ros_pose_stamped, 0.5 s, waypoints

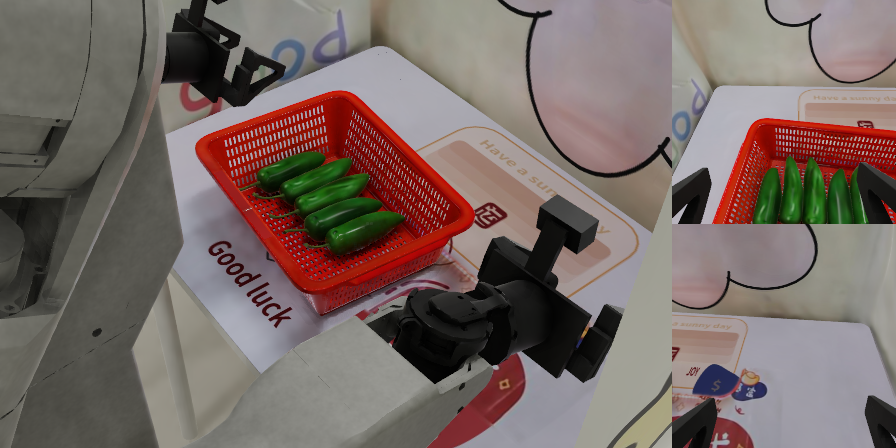R 439 -257 269, 92 -2 -38, -1 -100 2, 89. L 442 242 280, 93 -1 -37, -1 -100 -2, 89. Base. Head 0 61. Camera -76 -506 870, 47 54 -70, 75 -66 0
right_pose: {position: {x: 0.4393, y: -0.2567, z: 0.2690}, orientation: {x: 0.831, y: 0.001, z: 0.556, w: 0.013}}
right_gripper: {position: 0.0889}
left_pose: {position: {x: 0.4416, y: 0.2419, z: 0.2797}, orientation: {x: -0.827, y: 0.012, z: -0.562, w: 0.004}}
left_gripper: {position: 0.0892}
base: {forward: 0.0000, left: 0.0000, turn_left: 0.000}
head: {pan: 0.000, tilt: 1.072}

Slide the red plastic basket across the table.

right_pose: {position: {x: 0.4394, y: -0.2567, z: 0.2691}, orientation: {x: 0.831, y: 0.001, z: 0.557, w: 0.013}}
left_pose: {position: {x: 0.4443, y: 0.2671, z: 0.2498}, orientation: {x: -0.855, y: 0.019, z: -0.517, w: -0.034}}
left_gripper: {position: 0.0788}
